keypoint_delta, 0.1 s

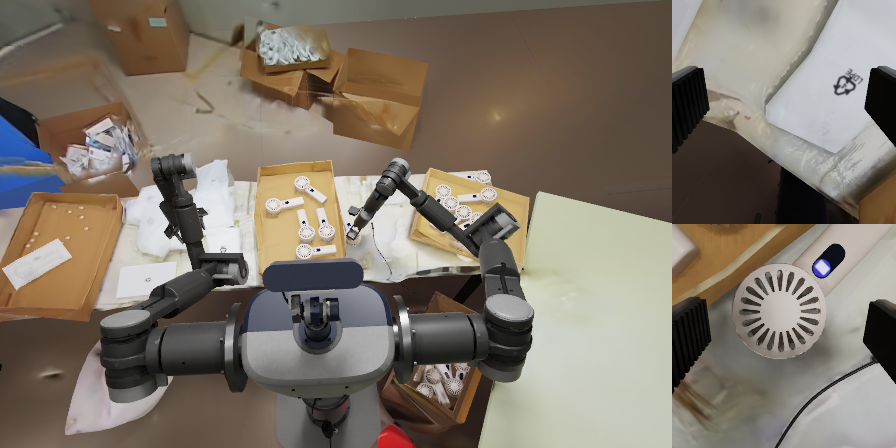R 71 1234 675, -21 97 13, 50 -1 86, 72. L -471 1175 621, -2 100 -6, 73 6 68, 74. Camera 1318, 0 87 49, 100 0 0

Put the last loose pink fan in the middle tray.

R505500497501500502496500495 L500500500500500500500500500
